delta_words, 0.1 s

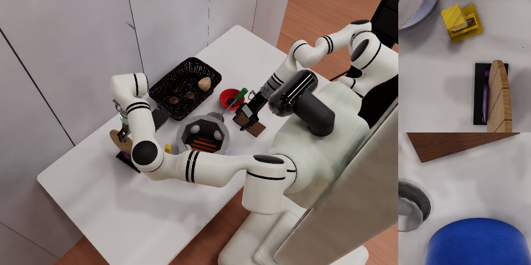R 149 1041 687, -53 80 -28, 48 2 -87, 46. L -239 979 600, -21 97 16, -58 1 -81, 45. Camera 1202, 0 85 53, 100 0 0

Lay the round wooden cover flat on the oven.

R right 12 down 2 tipnear 1 cw 1 tipright 1 close 1
